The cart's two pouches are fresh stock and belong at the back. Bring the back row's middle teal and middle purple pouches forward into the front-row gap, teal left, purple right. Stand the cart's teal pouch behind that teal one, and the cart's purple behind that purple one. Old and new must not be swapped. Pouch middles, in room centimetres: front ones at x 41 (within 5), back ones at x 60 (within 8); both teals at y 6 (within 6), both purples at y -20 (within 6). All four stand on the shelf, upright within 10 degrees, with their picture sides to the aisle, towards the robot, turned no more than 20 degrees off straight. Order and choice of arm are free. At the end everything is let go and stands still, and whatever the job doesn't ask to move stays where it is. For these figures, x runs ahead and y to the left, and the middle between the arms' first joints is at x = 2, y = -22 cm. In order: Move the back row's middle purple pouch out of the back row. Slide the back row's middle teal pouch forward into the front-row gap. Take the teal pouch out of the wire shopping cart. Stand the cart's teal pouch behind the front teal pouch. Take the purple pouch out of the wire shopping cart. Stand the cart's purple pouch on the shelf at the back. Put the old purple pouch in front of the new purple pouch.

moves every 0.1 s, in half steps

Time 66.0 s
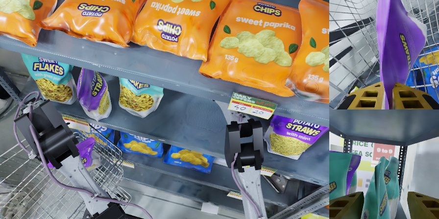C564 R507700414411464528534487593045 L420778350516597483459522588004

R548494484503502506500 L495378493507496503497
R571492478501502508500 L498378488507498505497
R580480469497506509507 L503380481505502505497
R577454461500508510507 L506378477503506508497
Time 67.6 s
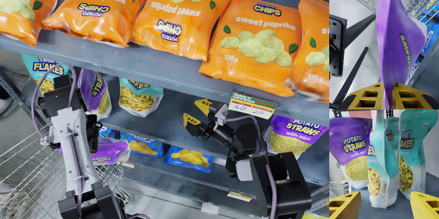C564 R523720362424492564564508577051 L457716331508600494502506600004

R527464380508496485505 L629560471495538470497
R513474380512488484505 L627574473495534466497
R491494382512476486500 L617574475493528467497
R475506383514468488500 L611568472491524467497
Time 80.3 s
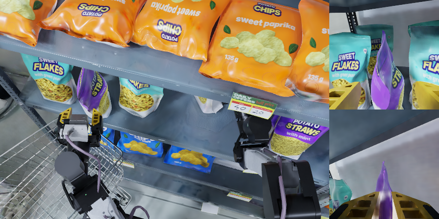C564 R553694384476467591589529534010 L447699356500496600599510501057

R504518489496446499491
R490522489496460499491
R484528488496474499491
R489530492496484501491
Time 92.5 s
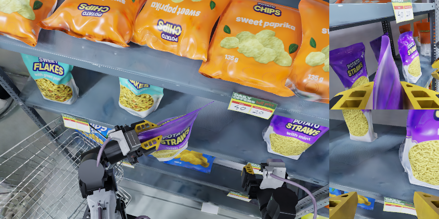C564 R573730324503537593600500496058 L503691336593489536538520409023

L569542550473528482490
L567540560474524488490
L564528569483520493490
L557522578487512494490
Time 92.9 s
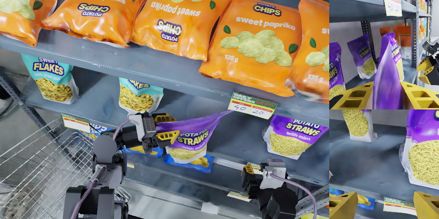C564 R573730324503537593600500496058 L515696343598489516517512402023

L556524580487510496490
L553524574488506498490
L552524571488506498490
L551522565489504498490
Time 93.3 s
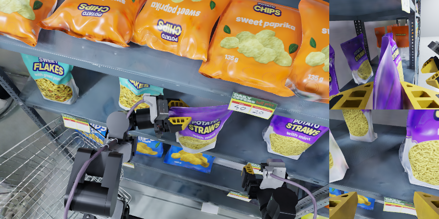C564 R573730324503537593600500496058 L523697352599490506507511401023

L549524565488502498490
L548524561489502498490
L548524561488502498490
L539532550486500498490
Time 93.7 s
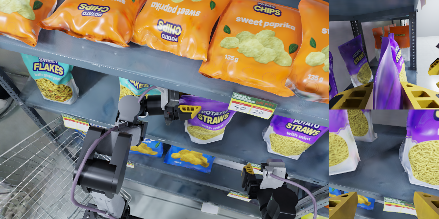C564 R573730324503537593600500496058 L530697360599489499500512401023

L529536540486496500490
L519540527486494500490
L515540520486494500490
L511536518488492500490
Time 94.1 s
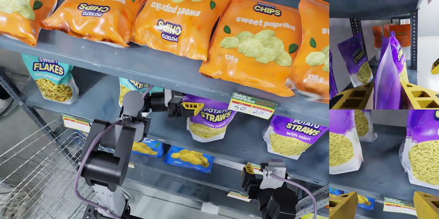C564 R573730324503537593600500496058 L532699362599490498499511401023

L511532516488492500490
L510528515488492500490
L510528515488492500490
L510528515488492500490
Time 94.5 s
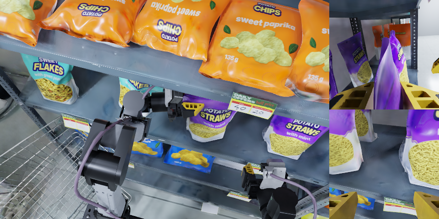C564 R573730324503537593600500496058 L532699362600490498499512401023

L508526515488492500490
L506524513488494500490
L504520510490494500490
L503516504492498499490
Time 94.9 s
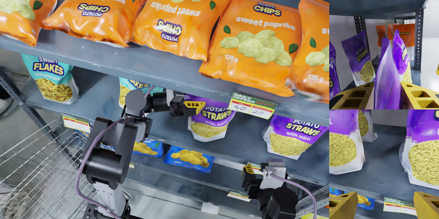C564 R573730324503537593600500496058 L533700364599489502503509400023

L500516498494500501490
L499516496494502503490
L499514494494504503490
L499514494494504503490
L499514494494504503490
L499512494494504503490
L499512494496504503490
L499512494
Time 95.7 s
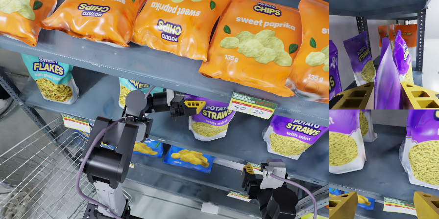C564 R573730324503537593600500496058 L534701365599489503504509400023

L499512494
L499512494
L501510496
L501508496496502503525
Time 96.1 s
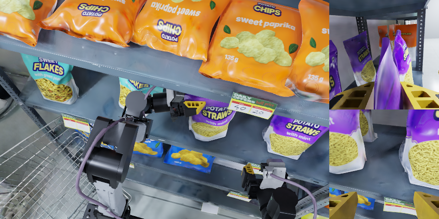C564 R573730324503537593600500496058 L533701365599489503504508400025

L499508496496502503525
L499504496498502500519
L500484500506500497500
L501480504508498497500
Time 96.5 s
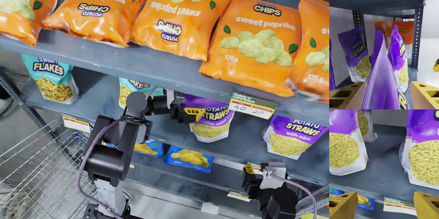C564 R573730324503537593600500496058 L534705363600491501501504400046

L501482504506498497500
L490482504506496499500
L481484505506494499500
L456484501506492501500
L431486499507488503500
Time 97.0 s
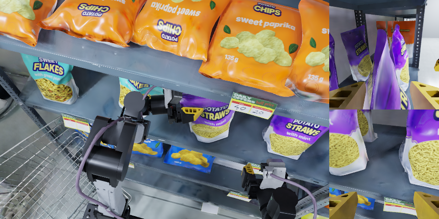C564 R573730324503537593600500496058 L532705364600491502503504400046

L412486492505484505506
L406488485503484506506
L407484466501480506505
L409482450495474507500
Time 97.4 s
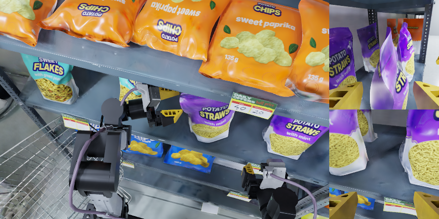C564 R573730324503537593600500496058 L516704364599494514514504401053

L412474431497468507500
L415468425507462507500
L424472429511464508500
L431476438512466510500
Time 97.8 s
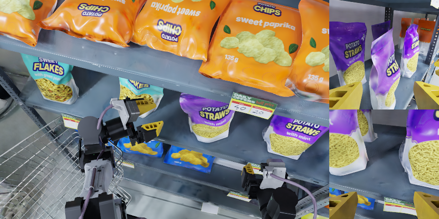C564 R573730324503537593600500496058 L499699351593499537537494407054

L450484455511476508500
L468488467516486510500
L485500482507494507500
L492504489507498505500
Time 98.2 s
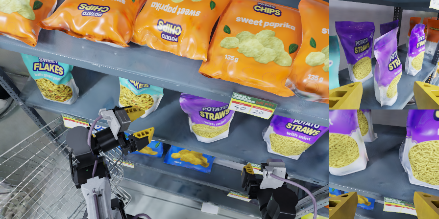C564 R573730324503537593600500496058 L494698347589500545545496411054

L497498494511500506500
L497498496509500503500
L498500498507498503500
L498504498
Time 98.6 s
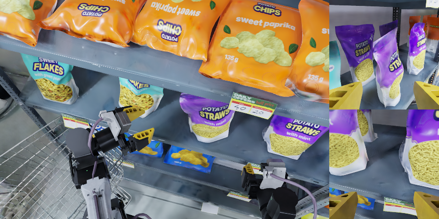C564 R573730324503537593600500496058 L494697346589500545545501411054

L498506498
hold
hold
hold
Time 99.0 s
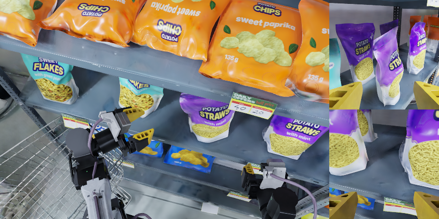C564 R573730324503537593600500496058 L494698346589500545545500411054

hold
hold
hold
hold
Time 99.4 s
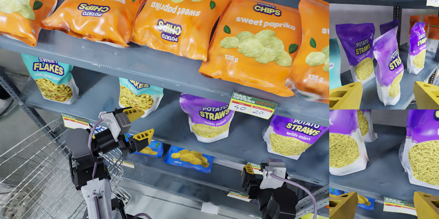C564 R573730324503537593600500496058 L494698346589500545545501411054

hold
hold
hold
hold
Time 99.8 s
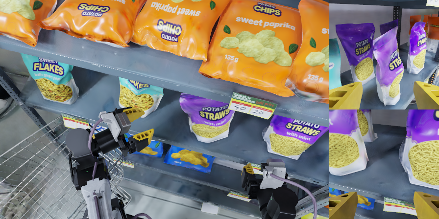C564 R573730324503537593600500496058 L494698346589500545545501411054

hold
hold
hold
hold
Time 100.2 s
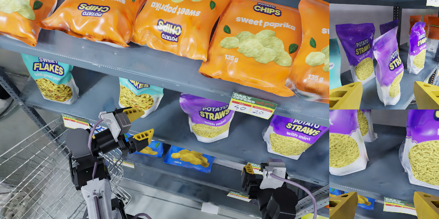C564 R573730324503537593600500496058 L494698346589500545545501411054

done
